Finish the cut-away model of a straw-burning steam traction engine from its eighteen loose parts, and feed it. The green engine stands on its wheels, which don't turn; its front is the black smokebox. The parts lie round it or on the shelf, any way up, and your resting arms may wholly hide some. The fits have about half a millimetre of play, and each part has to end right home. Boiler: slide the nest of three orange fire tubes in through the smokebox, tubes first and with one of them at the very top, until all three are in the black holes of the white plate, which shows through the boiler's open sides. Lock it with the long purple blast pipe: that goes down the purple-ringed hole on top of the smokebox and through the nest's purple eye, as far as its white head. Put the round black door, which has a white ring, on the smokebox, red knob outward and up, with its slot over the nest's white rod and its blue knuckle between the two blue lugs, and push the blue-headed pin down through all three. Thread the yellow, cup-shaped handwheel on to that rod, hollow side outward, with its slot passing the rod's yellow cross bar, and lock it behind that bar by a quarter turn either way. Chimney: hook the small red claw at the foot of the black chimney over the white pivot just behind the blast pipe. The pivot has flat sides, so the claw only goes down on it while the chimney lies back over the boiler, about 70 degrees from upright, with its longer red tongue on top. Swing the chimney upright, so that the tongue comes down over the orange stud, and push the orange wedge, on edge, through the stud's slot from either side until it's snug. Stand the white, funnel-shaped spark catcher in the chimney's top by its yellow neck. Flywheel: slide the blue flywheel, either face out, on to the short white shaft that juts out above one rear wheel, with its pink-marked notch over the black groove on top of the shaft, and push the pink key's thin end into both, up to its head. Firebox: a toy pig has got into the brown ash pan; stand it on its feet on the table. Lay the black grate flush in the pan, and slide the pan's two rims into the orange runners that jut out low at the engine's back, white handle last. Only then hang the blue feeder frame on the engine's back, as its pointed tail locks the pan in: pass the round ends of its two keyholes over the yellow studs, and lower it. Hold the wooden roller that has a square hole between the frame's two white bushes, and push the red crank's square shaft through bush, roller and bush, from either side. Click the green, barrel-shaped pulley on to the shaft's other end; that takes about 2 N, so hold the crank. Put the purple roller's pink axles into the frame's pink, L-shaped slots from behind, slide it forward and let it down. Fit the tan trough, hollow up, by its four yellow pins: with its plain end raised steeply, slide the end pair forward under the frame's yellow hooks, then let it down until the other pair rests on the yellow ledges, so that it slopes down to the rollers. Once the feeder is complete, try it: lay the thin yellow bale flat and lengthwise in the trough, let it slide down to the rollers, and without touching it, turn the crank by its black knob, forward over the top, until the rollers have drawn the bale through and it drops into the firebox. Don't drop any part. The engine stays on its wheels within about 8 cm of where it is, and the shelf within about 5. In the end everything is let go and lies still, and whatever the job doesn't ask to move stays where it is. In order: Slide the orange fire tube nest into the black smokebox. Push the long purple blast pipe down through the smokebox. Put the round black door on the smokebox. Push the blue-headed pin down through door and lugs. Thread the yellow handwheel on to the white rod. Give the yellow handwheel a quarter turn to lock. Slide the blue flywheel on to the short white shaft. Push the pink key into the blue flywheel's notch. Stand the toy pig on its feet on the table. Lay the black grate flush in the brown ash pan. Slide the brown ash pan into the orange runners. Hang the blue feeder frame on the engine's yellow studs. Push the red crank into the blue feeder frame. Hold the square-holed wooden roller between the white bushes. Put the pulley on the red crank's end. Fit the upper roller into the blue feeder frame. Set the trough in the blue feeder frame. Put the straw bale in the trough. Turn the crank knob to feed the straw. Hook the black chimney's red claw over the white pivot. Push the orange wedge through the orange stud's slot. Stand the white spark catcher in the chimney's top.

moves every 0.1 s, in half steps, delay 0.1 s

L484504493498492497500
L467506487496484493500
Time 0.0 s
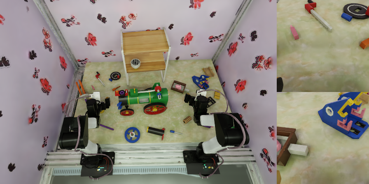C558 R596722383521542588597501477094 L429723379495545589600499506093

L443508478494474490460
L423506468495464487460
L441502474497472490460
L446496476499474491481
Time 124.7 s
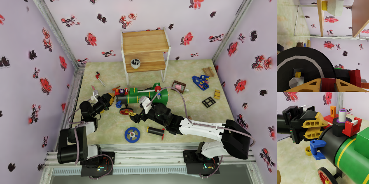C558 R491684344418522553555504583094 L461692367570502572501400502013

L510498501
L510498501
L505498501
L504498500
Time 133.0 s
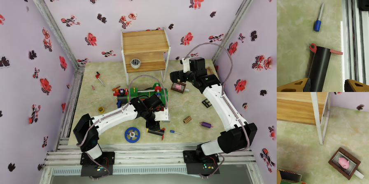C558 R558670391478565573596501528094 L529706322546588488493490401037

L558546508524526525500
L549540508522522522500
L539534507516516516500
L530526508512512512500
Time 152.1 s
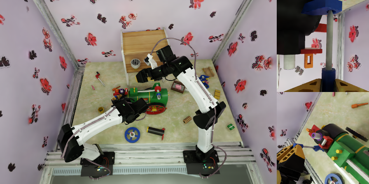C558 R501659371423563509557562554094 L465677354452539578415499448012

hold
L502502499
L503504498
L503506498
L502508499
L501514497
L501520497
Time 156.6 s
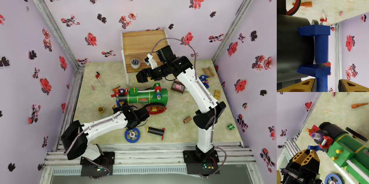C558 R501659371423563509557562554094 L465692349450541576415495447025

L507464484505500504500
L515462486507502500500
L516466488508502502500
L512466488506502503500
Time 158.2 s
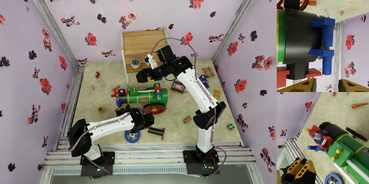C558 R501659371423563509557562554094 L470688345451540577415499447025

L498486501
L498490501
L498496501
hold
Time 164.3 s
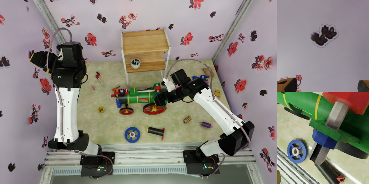C558 R530683351448584515578540548094 L397609353403508522513597518064

L497500539521506492500
L498502536519506493500
L499502533518506494500
L500498523516504495500
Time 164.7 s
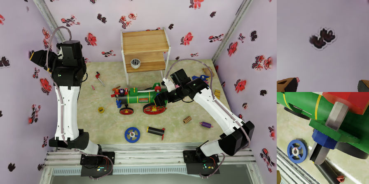C558 R530683351448584515578540548094 L397609356403510524515597521064

L501496513512502497500
L501498509509502499500
L500496504
hold
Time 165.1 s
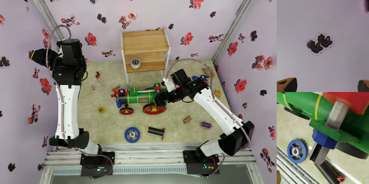C558 R530683351448584515578540548094 L397610359404510525517595527064

L499494491
L498494489
L500496488
L500496488
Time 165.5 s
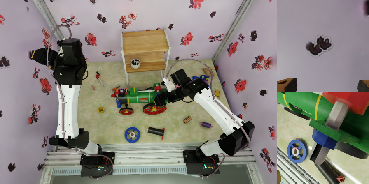C558 R530683351448584515578540548094 L397609359404509526516595527064

L499496491
L500498493
hold
hold
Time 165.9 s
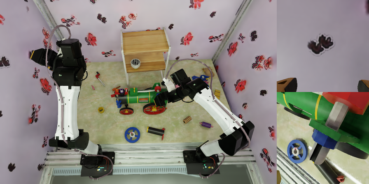C558 R530683351448584515578540548094 L397608358404509526516595528064

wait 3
L479488496513496495500
R500498500 L459474494527494491500
R500498500 L441476514536498483500
L437490546540506477500
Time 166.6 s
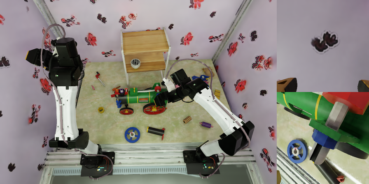C558 R530683351448584515578540548094 L392605355403509523517592535064

L456530584521518476500
L476562605504524475500
L492578605491526477500
L501578597490526478500
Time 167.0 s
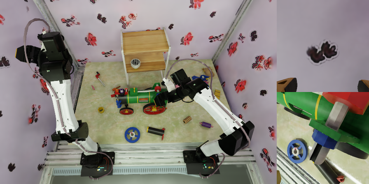C558 R530683351448584515578540548094 L385608364405516528528586544064

L507578586488524479500
L511580582486522480500
L509568567488516484500
L512578567484516484500
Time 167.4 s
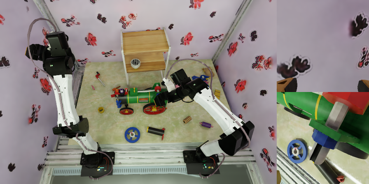C558 R530683351448584515578540548094 L386616374410525536538585536064

L516586567482518481500
L519596572479520480500
L515580561483514482500
L519588561478514483500
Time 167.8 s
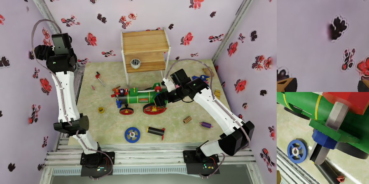C558 R530683351448584515578540548094 L387625380414533539545585526064

L526592559478516483500
L533598560477518481500
L529580550481514483500
L531584549480514482500
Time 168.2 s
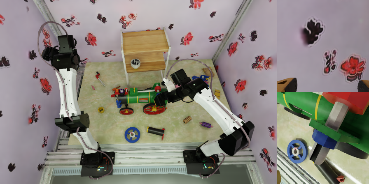C558 R530683351448584515578540548094 L389635385419542540552584515064

L533594548477514481500
L539600547476516479500
L532582539481514483500
L536592537475512482500
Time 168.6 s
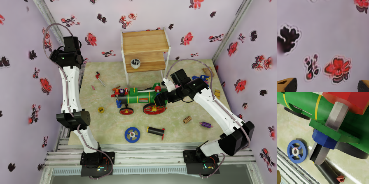C558 R530683351448584515578540548094 L393645390425551541558582504064

L539600535473512481500
L544614535469514479500
L537594527475512482500
L538594522474512483500
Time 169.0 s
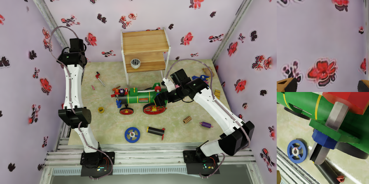C558 R530683351448584515578540548094 L397656393431561539563577491064

L542598517471510482500
L550612517467512480500
L541598515471510482500
L542600508469508483500
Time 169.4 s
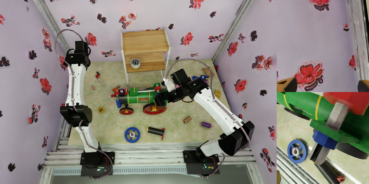C558 R530683351448584515578540549094 L402666394437569535567572480064

L543600502468508482500
L550610498464510482500
L556620493460510479500
L557622487457510479500
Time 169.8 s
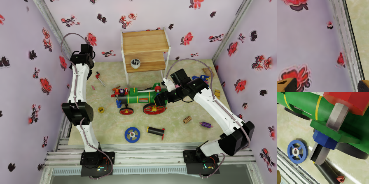C558 R530683351448584515578540549094 L407676394443576529570564469064

L556616481457508479500
L556612474456508480500
L558612464454508481500
L556608460454506481500
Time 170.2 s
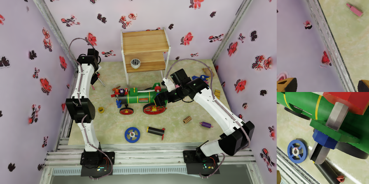C558 R530683351448584515578540548094 L414689392450584520572553456064

L556606453452506482500
L556604449452504482500
L554598445453504483500
L554594438450504483500
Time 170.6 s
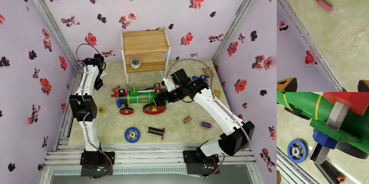C558 R530683351448584515578540548094 L421701388456590507573540445064

L554592431449502484500
L550584431450502486500
L550580424448500487500
L547572421448500487500
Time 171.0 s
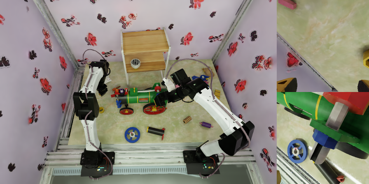C558 R530683351448584515578540548094 L427711382462592494574527438064

L541564420449500488500
L533552430455498491500
L529544434459498494500
L526540438460498496500
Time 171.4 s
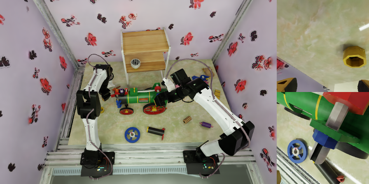C558 R530683351448584515578540548094 L431717376465592483574516434064

L524538437461498497500
L521536441461500497500
L518532443464498498500
L516528444464498498500
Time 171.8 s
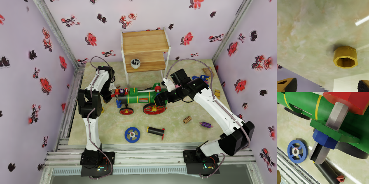C558 R530683351448584515578540548094 L433720373465591478573511433064

L516526444464498498500
L516526444464498498500
L514524445467498499500
L512520449469498499500
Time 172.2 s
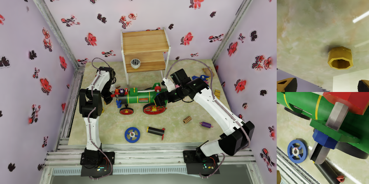C558 R530683351448584515578540548094 L434722371466590474573508432064

L511516452470498501500
L510512457472498500500
L511512459474498499500
L508512458474498499500
L508512458472498500500
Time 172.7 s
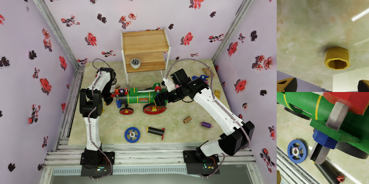C558 R530683351448584515578540548094 L435722370466590473573507432064

L507510461475498501500
L505504469481498499500
L501496478488498500500
L498490485493498500500
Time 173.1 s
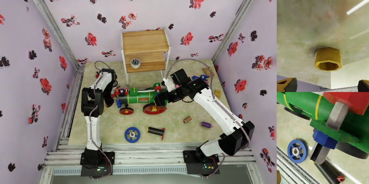C558 R530683351448584515578540548094 L436725367466588465573501432064

L497492488494500501500
L496492489
L496492489
L497492490
L497492490
L497492490
L497492490
L498492489
L498492489
L498492489
L498492489
L498492489
L498492489
L498492489
L498492489
L490498499506492499500
L480502509519486496500
L464500505529476494500
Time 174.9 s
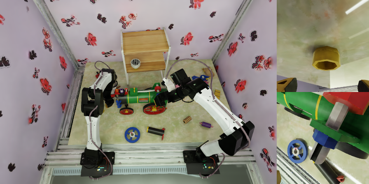C558 R530683351448584515578540548094 L436725366467587464574500433064

L447496505543470493500
L445490521558464492500
L449494544570464493500
L457502558573464494500
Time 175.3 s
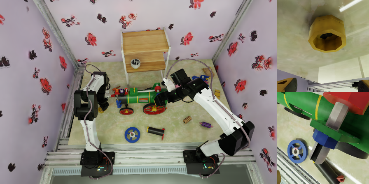C558 R530683351448584515578540548094 L426722356474589463584502446064

L459508561574464496500
L463508563574464496500
L466502564577464497500
L472496570578464498500
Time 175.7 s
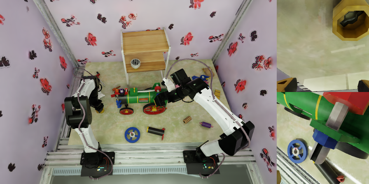C558 R530683351448584515578540548094 L421722353482595474593508463064

L476494570578462498500
L483492573579462500500
L486490571577460501500
L494486573578460503500
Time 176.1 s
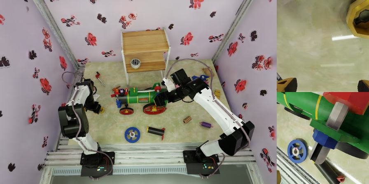C558 R530683351448584515578540548094 L419722350486598488598512482064

L500482574580460502500
L504480574580458502500
L508476577580458502500
L515474577581456503500
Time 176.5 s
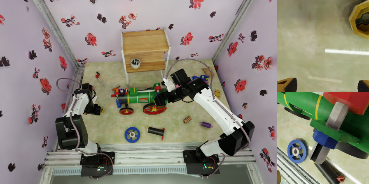C558 R530683351448584515578540548094 L421722347486599503599514504064

L523472579581458503500
L530468578581456503500
L525464578579456504500
L513462581573462506500
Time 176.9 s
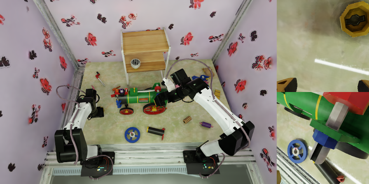C558 R530683351448584515578540548094 L427722344485598515597512520064

L508464581565470504500
L506464580559478502500
L510466576555484503500
L510466573554488501500
